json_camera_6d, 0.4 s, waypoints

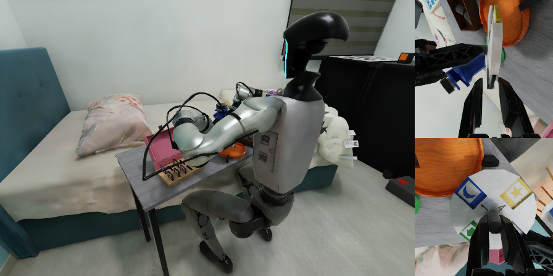R 79 -21 761, -40 91 12, -11 9 -99, 15. L 30 -26 725, 43 17 89, -61 78 14, 20. Camera 563, 0 -87 -49
{"right": {"position": [0.079, -0.021, 0.761], "rotation": [0.912, 0.406, -0.061, -0.106, 0.090, -0.990], "gripper": 0.015}, "left": {"position": [0.030, -0.026, 0.725], "rotation": [0.673, 0.595, -0.438, -0.605, 0.784, 0.136], "gripper": 0.020}}

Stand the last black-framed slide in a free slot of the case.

{"right": {"position": [0.079, -0.021, 0.761], "rotation": [0.912, 0.406, -0.061, -0.106, 0.090, -0.990], "gripper": 0.000}, "left": {"position": [0.030, -0.026, 0.731], "rotation": [0.660, 0.600, -0.452, -0.605, 0.781, 0.153], "gripper": 0.020}}
